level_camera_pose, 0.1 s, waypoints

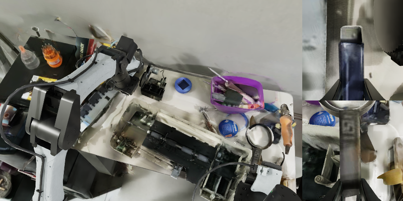R 292 708 117, 25 65 72, 96 -6 -29, 20. L -89 772 442, 10 98 14, 88 -3 -47, 24. Camera 816, 0 89 46, 100 0 0
R573677279525565572596494471020 L478693361510598514588497453024

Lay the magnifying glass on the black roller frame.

R569665284515560579599491488000 L479701362510598516588499453000
